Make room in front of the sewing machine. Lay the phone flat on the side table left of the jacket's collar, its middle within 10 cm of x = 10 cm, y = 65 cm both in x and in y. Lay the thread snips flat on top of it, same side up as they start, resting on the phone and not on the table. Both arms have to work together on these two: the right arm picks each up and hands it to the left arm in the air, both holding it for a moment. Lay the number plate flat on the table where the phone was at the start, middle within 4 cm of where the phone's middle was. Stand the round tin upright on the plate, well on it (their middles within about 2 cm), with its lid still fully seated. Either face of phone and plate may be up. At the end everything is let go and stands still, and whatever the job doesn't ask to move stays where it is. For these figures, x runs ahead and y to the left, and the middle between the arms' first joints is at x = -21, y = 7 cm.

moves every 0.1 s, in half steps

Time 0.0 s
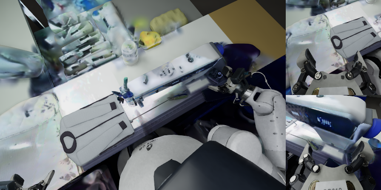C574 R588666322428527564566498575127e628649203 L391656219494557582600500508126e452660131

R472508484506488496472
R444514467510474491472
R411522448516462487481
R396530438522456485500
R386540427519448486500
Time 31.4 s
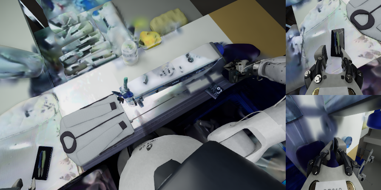C574 R621691346445572543474436573000e624587275 L366679205481560578595532499041e445630117

R517490542490544533500
R519488552491542535500
R521486557493542536500
R520482570493542536500
R518482580491544535500
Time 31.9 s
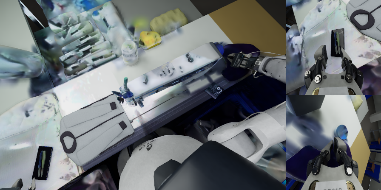C574 R627687360445559559525444579000e629596274 L366679205481560578595532499041e445630117

R513482597492546529500
R504484606492548523500
R488488613494548524500
R478494612493548525500
R472502601495544533500e505564519
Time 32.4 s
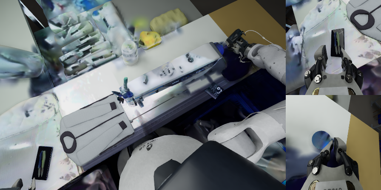C574 R628685389465553577573463558000e632609276 L366679205481560578595532499041e445630117

R469502591498538540500e505584518
R476512581496536544500
R477508579499534548500
R482500566503528543500
R485486561508526543500
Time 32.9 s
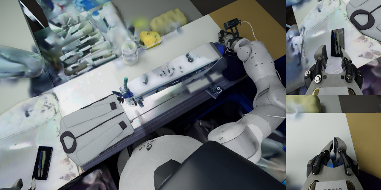C574 R623690406471547583593492536000e632639277 L366679205481560578595532499041e445630117

R490480537506514522500
R494488515503504508500
R499496502
hold
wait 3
R501498487491510496540
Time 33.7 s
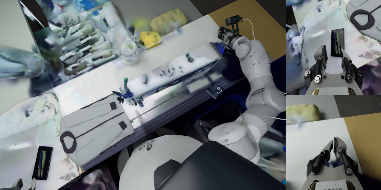C574 R622687410474543586596501528005e629642279 L366679205481560578595532499041e445630117

R507496475482518492540
R503492462474520489540
R501504468478514490540
R508514456469518482540
R511514444462530488540
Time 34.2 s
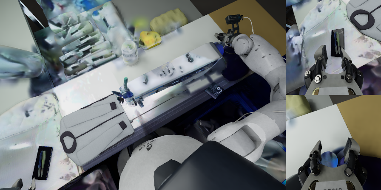C574 R625687402495563578600498508079e632619279 L366679205481560578595532499041e445630117

R507490449462532488524
R498492455464534498511
R488492462468536504500
R483498473473540512500
R479502484479542519500
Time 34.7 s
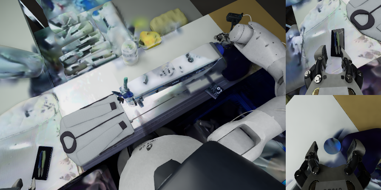C574 R624686392514582555597498477096e628609283 L366679205481560578595532499041e445630117

R486504492482544521500
R493504495486544518500
R499506497488546517500
R498512495489548515500
R494518489487550510500
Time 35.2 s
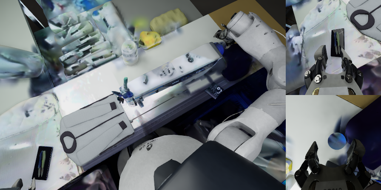C574 R622688389519592535575509434096e620608292 L366679205481560578595532499041e445630117

R487524484483548508500
R493518486484548506500
R501510487485550504500
R510502491487540499500
R525498493488534493500e404478546
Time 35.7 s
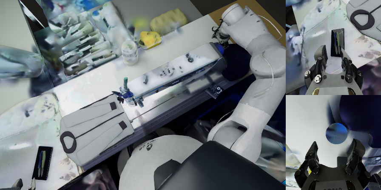C574 R618692385520597513542504409096e605605301 L366679205481560578595532499041e445630117

R525498498492518492500
R522496499497504492500
R510500498
hold
hold
R504514500
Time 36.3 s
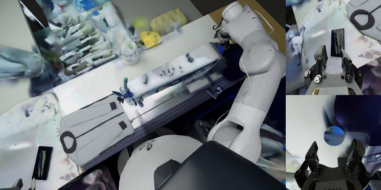C574 R621691385524597510537500407096e598604304 L366679205481560578595532499041e445630117

R509528500
R508534497
R507532499e485512509
R504530502e478512510
R511528500
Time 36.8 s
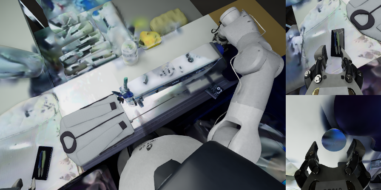C574 R622699385523597510537501407096e596608306 L366679205481560578595532499041e445630117

R507526499
R503524499
R502518501
R504514502e486506507
R502508501500502500460e487502505
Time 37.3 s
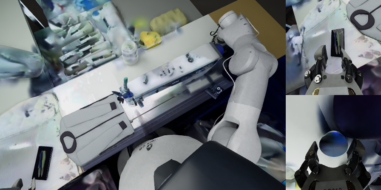C574 R623704385523597510537501407090e595611307 L366679205481560578595532499041e445630117

R505500498500500496460
R502500501501500498471
R500500500500500500474
R500500500500500500474
R500500500500500500474
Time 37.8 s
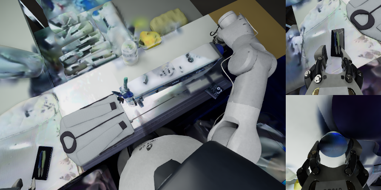C574 R623704385524597510537500407082e594610307 L366679205481560578595532499041e445630117

hold
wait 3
R495480496
R492460492501498503490
R486450466500492515490
R480454435500486526490
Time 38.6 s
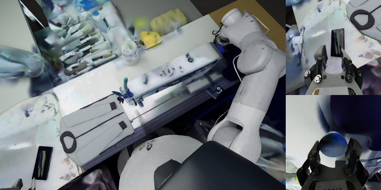C574 R621697380518598511541502409082e598601303 L366679205481560578595532499041e445630117

R496466404500488530490e569410427
R510474391500492530490e571422417
R521486381501498522490
R516498383504502517490
R500504389504504511490
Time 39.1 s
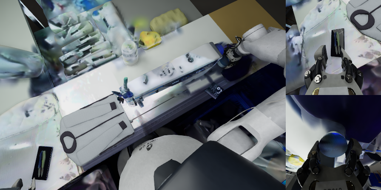C574 R624693353499599513544512411082e613583283 L366679205481560578595532499041e445630117

R489506395505506504490
R472506390501512492490
R461506383497516481490
R447502381493510475490
R441498385490506472490
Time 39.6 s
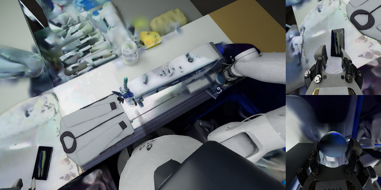C574 R617694326515598512535506406082e611570269 L366679205481560578595532499041e445630117

R445496406492500477490e464464478
R455498424495492482490e472474484
R472498459499494493490
R488498488
hold
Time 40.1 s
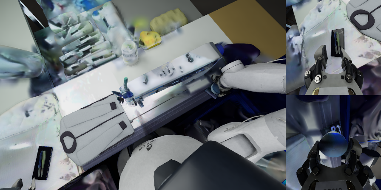C574 R609694313524597510537500407082e606566267 L366679205481560578595532499041e445630117

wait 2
R501520503
R505542504
R503542499
R503530499
R502520501
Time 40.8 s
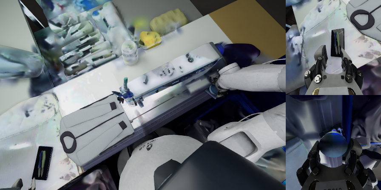C574 R610701314524596510537501407082e608569272 L366679205481560578595532499041e445630117

R501516498
R500508500498500499517
R500504500498500499517
R500502500500500500514
hold
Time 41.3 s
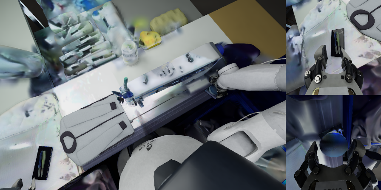C574 R610702315525596510537500407098e608570273 L366679205481560578595532499041e445630117

hold
R499502497
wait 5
R498484499
R494466498
R494444499
R491430500
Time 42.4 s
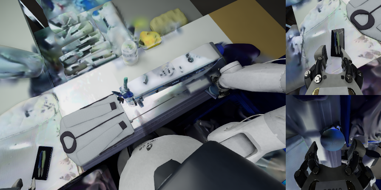C574 R609695313525597509537499407098e606566268 L366679205481560578595532499041e445630117

R492436503
R492446503
R493470501
R497488503
hold
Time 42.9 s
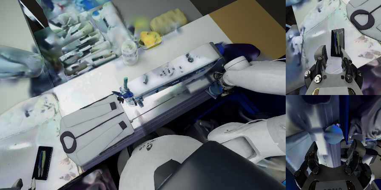C574 R609686313525596510537500407098e603562260 L366679205481560578595532499041e445630117

hold
hold
hold
hold
hold
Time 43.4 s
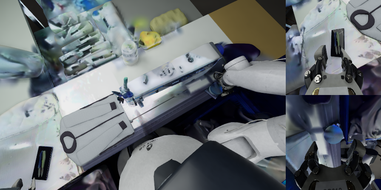C574 R608686313525596510537500407098e603561260 L366679205481560578595532499041e445630117

hold
hold
hold
hold
hold
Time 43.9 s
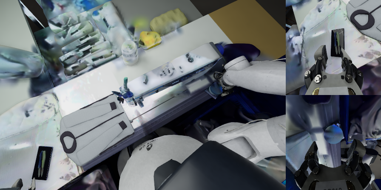C574 R608686313524596510537500407098e603561260 L366679205481560578595532499041e445630117

done
